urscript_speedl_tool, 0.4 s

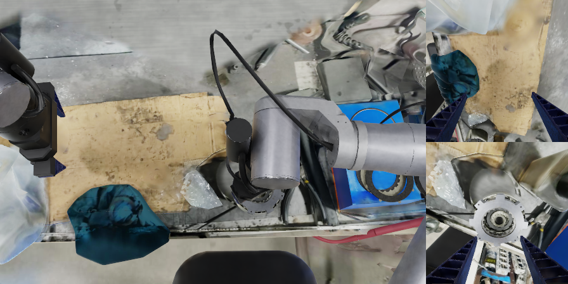R 99 844 139, -1 100 -1, 85 1 52, 70. L -293 781 218, 0 100 0, -11 0 99, 103. Camera 944, 0 96 27, 100 0 0

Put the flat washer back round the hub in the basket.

speedl(in_tool([0.003, 0.000, -0.118, 0.01, 0.02, -0.01]), a=5) # right
rq_move(33) # right
speedl(in_tool([0.000, 0.000, 0.000, 0.00, 0.00, 0.00]), a=5) # left
rq_move(0) # left
